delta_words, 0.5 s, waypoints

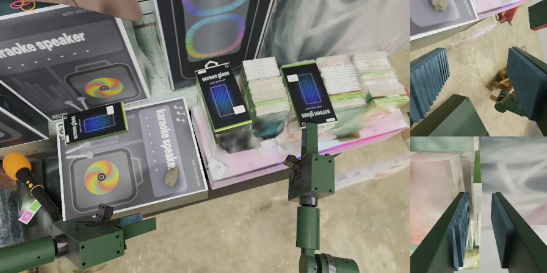R 236 589 231, 14 0 99, 0 -100 0, 19. L -129 607 35, 74 62 28, 67 -71 -21, 49. Base. Camera 713, 0 94 35, 100 0 0

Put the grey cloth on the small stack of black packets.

R up 3 near 21 tipaway 1 open 17 L right 11 down 11 away 22 tipaway 6 ccw 5 tipleft 11 open 5 B500500500
